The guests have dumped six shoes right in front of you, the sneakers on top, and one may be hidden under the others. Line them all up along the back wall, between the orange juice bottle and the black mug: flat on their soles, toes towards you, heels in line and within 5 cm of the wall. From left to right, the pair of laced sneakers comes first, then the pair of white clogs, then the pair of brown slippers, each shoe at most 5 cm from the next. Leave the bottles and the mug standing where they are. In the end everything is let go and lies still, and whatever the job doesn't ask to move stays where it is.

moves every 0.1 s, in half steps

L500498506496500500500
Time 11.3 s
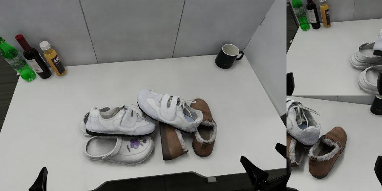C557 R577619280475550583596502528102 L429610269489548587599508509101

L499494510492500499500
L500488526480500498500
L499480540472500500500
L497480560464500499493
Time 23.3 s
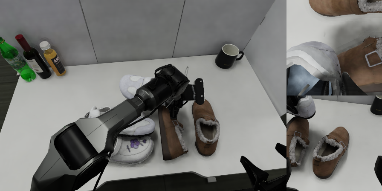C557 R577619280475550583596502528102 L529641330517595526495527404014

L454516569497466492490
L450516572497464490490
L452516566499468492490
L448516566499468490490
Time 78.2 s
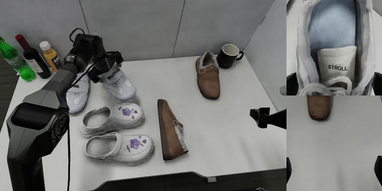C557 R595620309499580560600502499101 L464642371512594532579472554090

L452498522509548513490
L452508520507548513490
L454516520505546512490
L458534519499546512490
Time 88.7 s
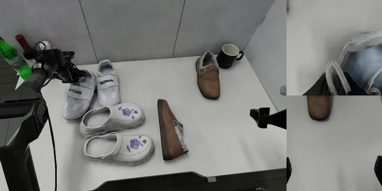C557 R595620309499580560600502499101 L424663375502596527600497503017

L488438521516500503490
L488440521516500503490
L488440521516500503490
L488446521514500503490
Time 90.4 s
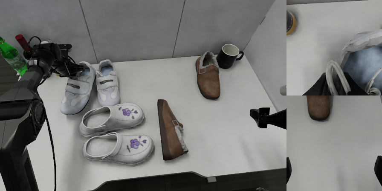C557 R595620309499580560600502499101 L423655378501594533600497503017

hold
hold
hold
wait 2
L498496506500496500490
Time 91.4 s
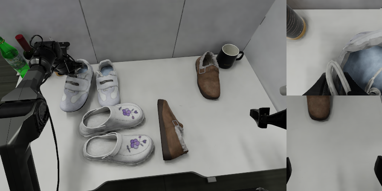C557 R595620309499580560600502499101 L419655382495594534599501512017

L474496528499464510490
L480504522499466508490
L485512517499470508490
L491522507500480506490
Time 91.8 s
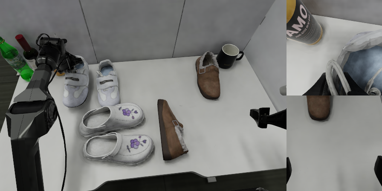C557 R595620309499580560600502499101 L414656386484593533596506529017

L498526502498488504490
L502524500
L506516502
L508512503
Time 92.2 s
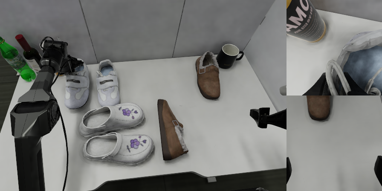C557 R595620309499580560600502499101 L413661386482593530594508532017

L508512505
L508514503
L508512503
L508510501
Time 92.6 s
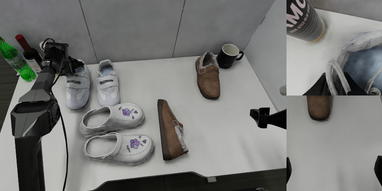C557 R595620309499580560600502499101 L413662386482593531594508532017

L508508501
L508506501
L508502501
L508500501
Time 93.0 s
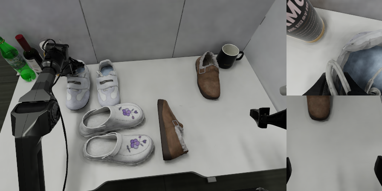C557 R595620309499580560600502499101 L413663386482593531594508532017

L508500501
L508500501
L506498500
L504498500
hold
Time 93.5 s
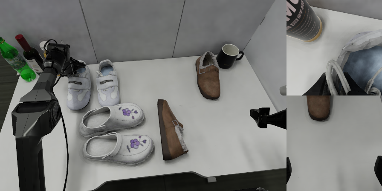C557 R595620309499580560600502499101 L414664386482593531594508532017

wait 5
R494498505498496500500 L500500500500500500514
R489494513498492500500 L500502500
R473486530496482500500 L500502498500500500507
R458478547496472500500 L500512496
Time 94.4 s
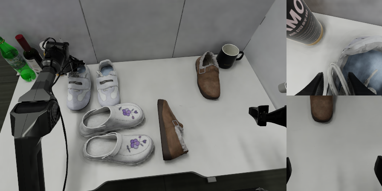C557 R593618312496580560600502504101 L414660387481592534594507532027

R443478556494464502500 L501522492494500500504
R435480559494460502500 L501528490492500499506
R438484549494466504500 L501526490492500499500
R434486547496466504500 L501518490494500500500
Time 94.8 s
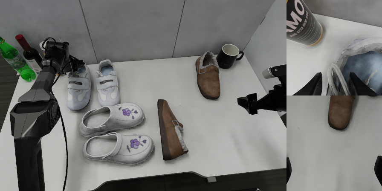C557 R585616321485582555597502524101 L414661387481592534594507532031

R428490546494464504500 L501508490494500500500
R428490544496466504500 L503498490
R424492542496466504500 L503478490
R419496540494466504500 L505458488500500500500
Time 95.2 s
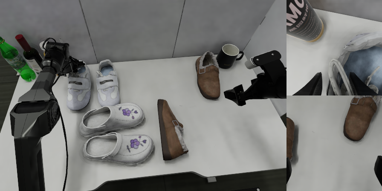C557 R574615329475584549591504541101 L414661386481593531594508533031

R419496538494466504500 L505444490
R415498533494466504500 L503428486506502498500
R411500531496464504500 L500426478504504498500
R411502529496464504500 L496426474504504498500
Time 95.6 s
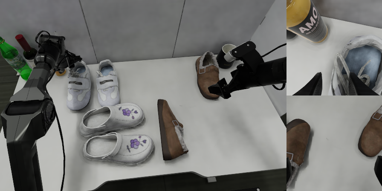C557 R561615335466585541582506557101 L415649384481592535594507532031

R412504527496464504500 L489428465504504496500
R410506525496464502500 L484430455504504496500
R412506523498466502500 L480434452504504494500
R414508519500466502500 L476436450506504495500
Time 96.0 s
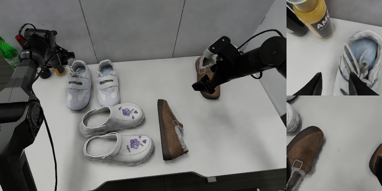C557 R548616340459585533570507571101 L413637377483591537595506530032

R414510517500466502500 L476438446506506495500
R414510517500464500500 L479440442504506496500
R413514513500464500500 L481442438506506496500
R411516509500464500500 L483444434506506496500
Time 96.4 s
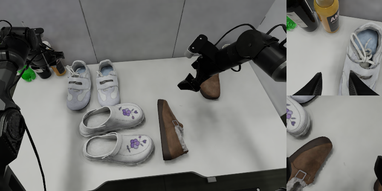C557 R535618344454585525555506583101 L410627367485591540596504527032

R411518507502464500500 L485446433506506495500
R409520503502464502500 L488450431506504495500
R408520499502464502500 L490456427506504495500
R408522497500466502500 L492460425506504496500
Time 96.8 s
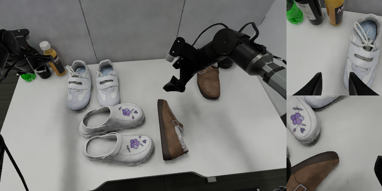C557 R522622346450585517539504592101 L408619355488590542597501525032

R408524491500466502500 L496464423508504497500
R409526487502464502500 L498466422508504497500
R409528485502464502500 L500470422508504497500
R409530481502464502500 L502476420508504499500
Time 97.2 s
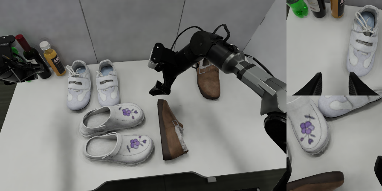C557 R508627345448585509521503598101 L408613341490588546597500523032

R410532477502464502500 L506482420508504499500
R410532473502464502500 L509484418508504499500
R436522477500476502500 L506490446508504499500
R438522473500476502500 L508494448508504499500
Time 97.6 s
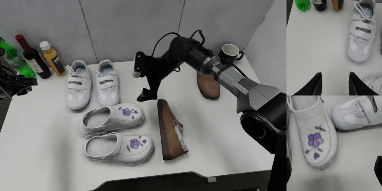C557 R496633343447585501505501600101 L409610328490587549598499521032

R432526468500474504500 L511500441508504499500
R421532463502468504500 L514502427508502499500
R438526469500474504500 L510500447508502499500
R444524467500476502500 L512504447508502499500
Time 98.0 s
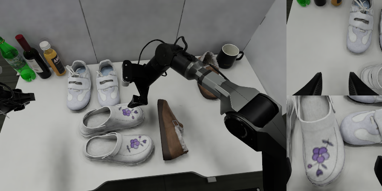C557 R486638340447585496491499600101 L411611317491585552598499519032

R446522468500478504500 L515510439508502499500
R445522465500478504500 L520516431508502499500
R456518468498482502500 L516512451508502499500
R468512475498486502500 L513512463508502501500
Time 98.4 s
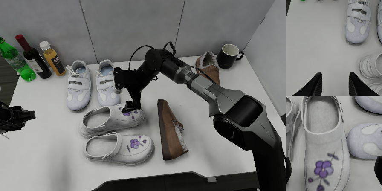C557 R479642336447584491481499598101 L414613307491583555598498518032

R476506480498490502500 L513512469508500501500
R479504482498490502500 L513514469506500500500
R481504482498492502500 L510512475
R483502483498492502500 L508510481504500498500
